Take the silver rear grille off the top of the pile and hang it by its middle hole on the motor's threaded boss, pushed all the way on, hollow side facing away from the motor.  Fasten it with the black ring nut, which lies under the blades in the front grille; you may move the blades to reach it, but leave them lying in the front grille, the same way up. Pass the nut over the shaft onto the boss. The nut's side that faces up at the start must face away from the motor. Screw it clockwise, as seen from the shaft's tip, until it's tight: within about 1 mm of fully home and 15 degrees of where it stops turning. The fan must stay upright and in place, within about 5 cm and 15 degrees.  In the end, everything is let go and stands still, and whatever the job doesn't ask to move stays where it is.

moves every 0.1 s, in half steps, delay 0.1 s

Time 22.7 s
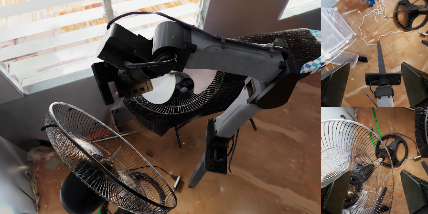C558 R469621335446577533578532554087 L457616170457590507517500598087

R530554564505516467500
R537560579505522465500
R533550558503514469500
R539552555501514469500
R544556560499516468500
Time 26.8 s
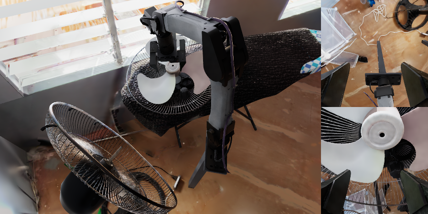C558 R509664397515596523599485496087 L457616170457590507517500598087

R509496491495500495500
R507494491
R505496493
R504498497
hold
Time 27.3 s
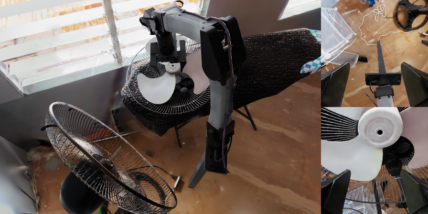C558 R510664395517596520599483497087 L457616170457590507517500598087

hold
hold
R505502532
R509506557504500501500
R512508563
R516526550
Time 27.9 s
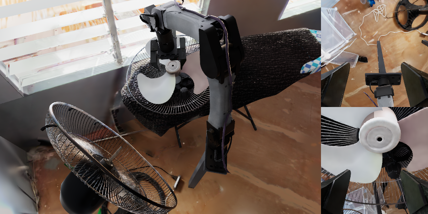C558 R511664401518596520598483496087 L457616170457590507517500598087

R508532539
R504536536505496503500
R501536534505498505500
R501534530505498505500
R499534522
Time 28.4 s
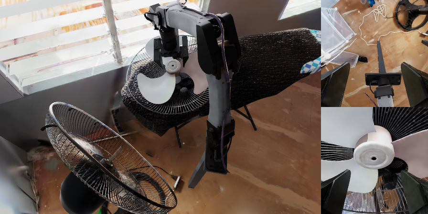C558 R513667406517596521598483496087 L457616170457590507517500598087

R498532514
R500534510
R501536506
R503540506
R503540506
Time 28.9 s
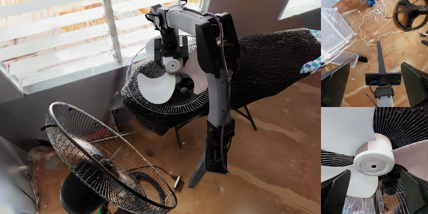C558 R513670408517596522598483497087 L457616170457590507517500598087

R501534504
R500528502
R500524502
R500522500
R500522500
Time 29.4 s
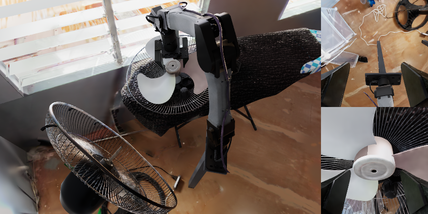C558 R514671408517596522599483497087 L457616170457590507517500598087

R500522500
R500518500498500502462
R498512500498500502462
R496506501500500502476
R500504500500500500484
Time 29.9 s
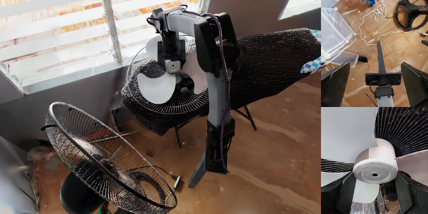C558 R514673408516596521599484497065 L457616170457590507517500598087

R500502500500500500484
R500502500500500500484
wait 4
R498482498
R495462497
R486462498498486498490
R474464502498472498490
R470470505496460499490
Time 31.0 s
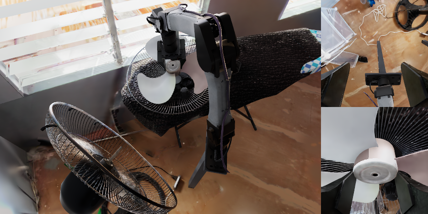C558 R513673409516596521599484500065 L457616170457590507517500598087

R464474504495452497490
R462472504496448499490
R462472502496446499490
R464470502494446499490
R462470502493446497490
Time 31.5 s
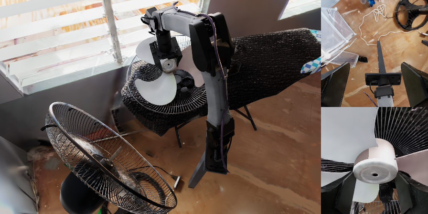C558 R508673410511597521594483529065 L457616170457590507517500598087

R462470502493446497490
R463472498493448497490
R473470496496460499490
R483476495498474498490
R491480493498486500490
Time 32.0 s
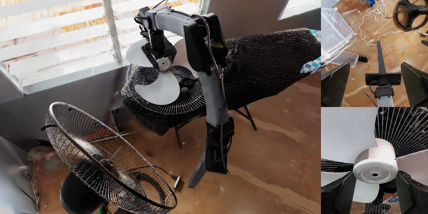C558 R503673411507598521583483552065 L457616170457590507517500598087

R493486495498492500490
R493492495498494500490
R495498495
R495500497
R495498497
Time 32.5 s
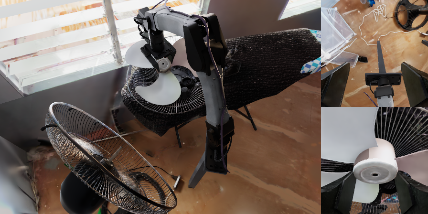C558 R503673411506598520582483554065 L457616170457590507517500598087

R495496495
R497496492
R497496492
R497496492498496500519
R497496492498496500519
R497496494500496500516
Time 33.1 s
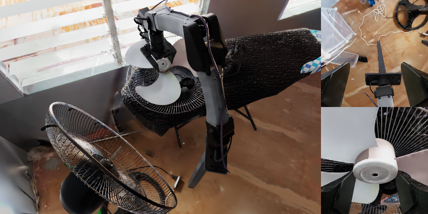C558 R503674411506598520582483555082 L457616170457590507517500598087

R497494496
R497494496
R496492499
R496492501
R498492500
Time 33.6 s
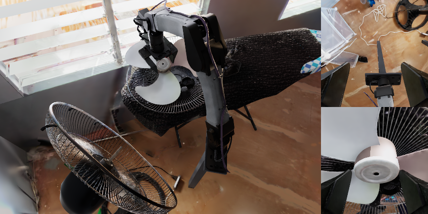C558 R502674410507598520581483556083 L457616170457590507517500598087

R498492502
R498492502
R498492502
R498492502
R498492502
R498492502
R498494502
R498494502
R498494502
R500494500
R500494500
R500496500
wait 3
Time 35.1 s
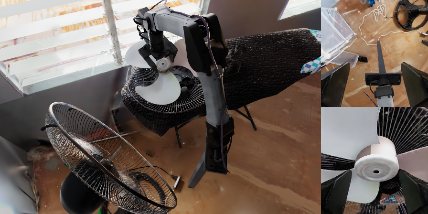C558 R502673410506598521581483556083 L457616170457590507517500598087

hold
R499468492
R498434484
R496434486502546510500
R498446490503594520500
R505472491502632528500
R507490491501650530500
R510496497501660532500
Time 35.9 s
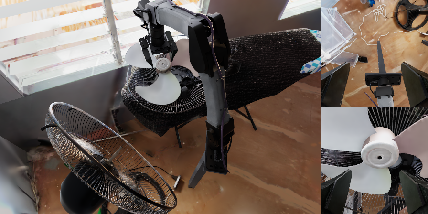C558 R500665409504597522599493512083 L457616170457590507517500598087

R507498493501664534500
R530500485499628518500
R556498481492594503500
R564498482491560493500
R580500469485546484492
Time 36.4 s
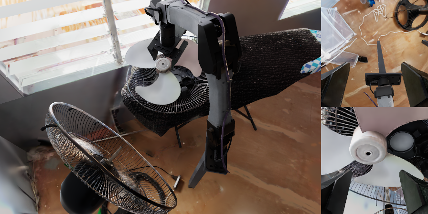C558 R506663407507598517582504443083 L457616170457590507517500598087

R585502459481536479492
R588502456480530477495
R571502465485522480500
R563504464485518480500
R557504465487516482500
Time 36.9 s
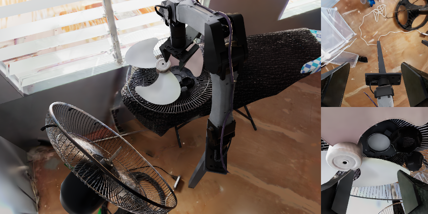C558 R516663403515598509572495431076 L457616170457590507517500598087

R558506467487514482500
R556504469487514482500
R550502472487512484500
R544502473487510484500
R544504473487510484500
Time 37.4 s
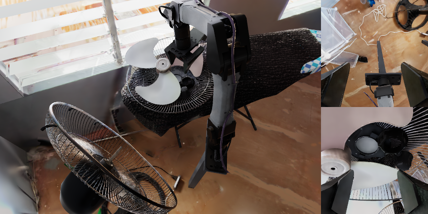C558 R521664400519598504567490427076 L457616170457590507517500598087

R544504473489510483500
R546504473489510483500
R541500476490508485500
R535500480490506487500
R529500481492506487500
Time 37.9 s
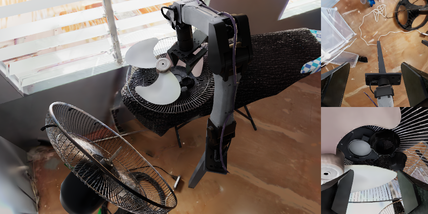C558 R524664398522598502565487425076 L457616170457590507517500598087

R528500482492504489500
R528500482492504489500
R528500482492504489500
R524500486492504489500
R517500489495502493500
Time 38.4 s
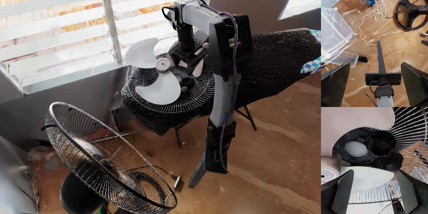C558 R526664397525597499563483424076 L457616170457590507517500598087

R509502495
R504502497
hold
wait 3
R502530500500504500500
R504554497502506500500
